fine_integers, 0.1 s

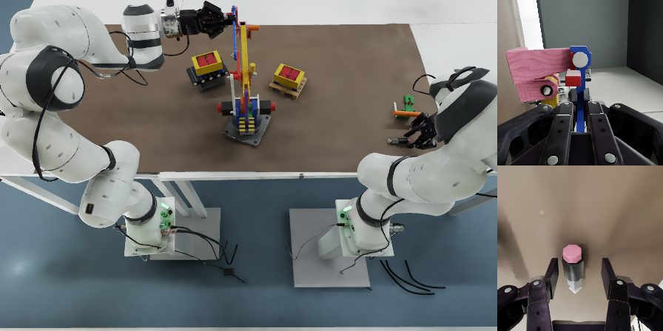R 255 -585 29, 1 34 -94, -100 4 0, 49. L 522 78 349, 4 -100 3, -7 3 100, 10. Camera -294 6 982, 42 2 -91, 1 -100 -2
25542,-58549,2918,-19920,20713,3526,4879,52233,7801,34855,15425,-208,909,965

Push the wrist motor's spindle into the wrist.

26446,-58434,2225,-19792,20697,3657,4942,52241,7804,34871,15430,-201,908,0
